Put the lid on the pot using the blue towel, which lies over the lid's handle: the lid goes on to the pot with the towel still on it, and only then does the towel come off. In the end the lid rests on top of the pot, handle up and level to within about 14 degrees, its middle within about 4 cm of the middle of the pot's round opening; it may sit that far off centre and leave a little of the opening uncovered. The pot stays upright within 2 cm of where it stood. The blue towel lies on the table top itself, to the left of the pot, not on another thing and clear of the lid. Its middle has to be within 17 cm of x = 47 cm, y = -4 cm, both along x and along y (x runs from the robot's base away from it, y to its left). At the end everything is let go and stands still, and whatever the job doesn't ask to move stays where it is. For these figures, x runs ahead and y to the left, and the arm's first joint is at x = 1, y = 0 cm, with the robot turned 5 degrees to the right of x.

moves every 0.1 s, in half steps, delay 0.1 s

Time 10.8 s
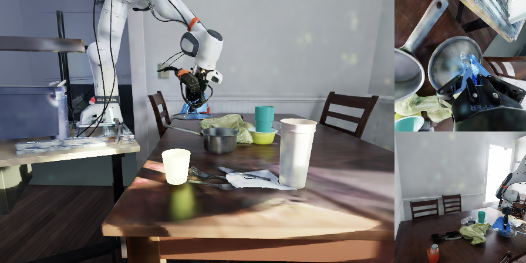C513 R493535510472588538443453567018e431404534

R552506446
R559516443500496504490
R572518433
R560516445
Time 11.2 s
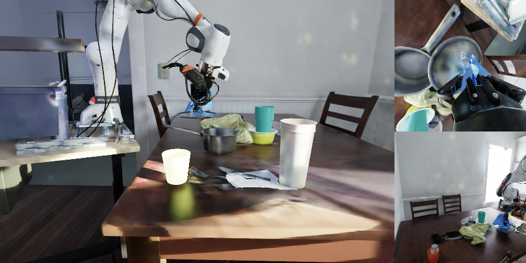C513 R499533502471588538444453568018e435407532

R566516443
R570516443504496500490
R581514436505496498490
R567514452507498498490
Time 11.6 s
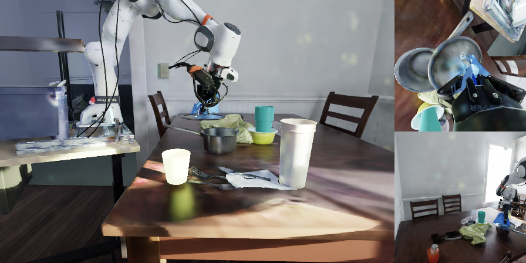C513 R506534493470588536444453568018e442414529

R569518451507498498490
R571522452507498498490
R576524449507498498490
R562522465507498498490
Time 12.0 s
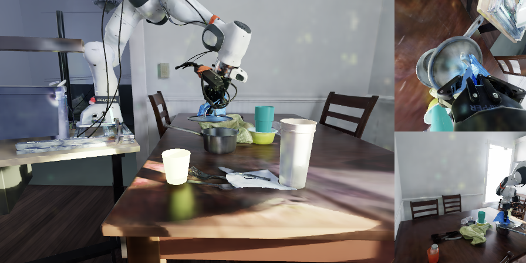C513 R513535484470588536444453568018e448421524

R553530472507498498490
R546536480507498498490
R543538486508498496490
R538532490508498496490
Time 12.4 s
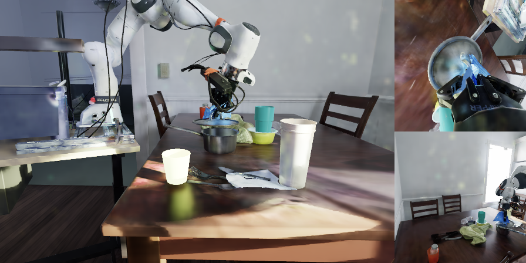C513 R518538479469588536444453569018e453428520

R531532497508498496490
R525528501508498496490
R524528505508498496490
R521528506508498495490
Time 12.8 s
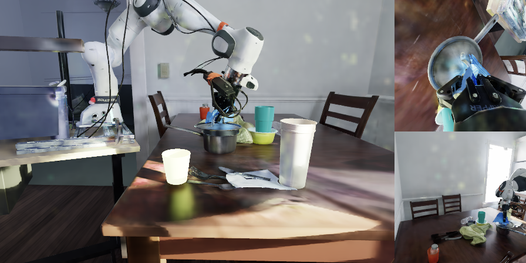C513 R520542477469588535444453569018e455432518

R521528506508498495490
R522528504508498495490
R522526504508498495490
R522520504507498494490
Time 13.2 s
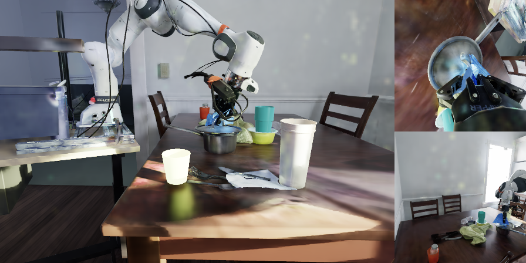C513 R520544477468588536444452568018e456433518

R521516506507500494490
R521512506507500494490
R521512506507500494490
R519512505507500494490
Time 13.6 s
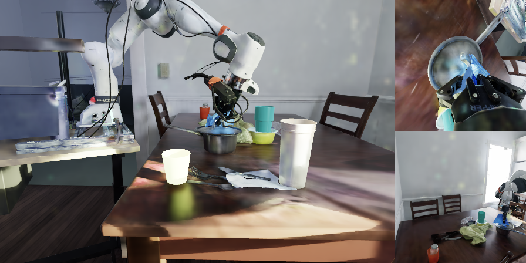C513 R521545477468588536444452568018e456434517

R516512504506498496490
R510508502
R506506500
R504504501
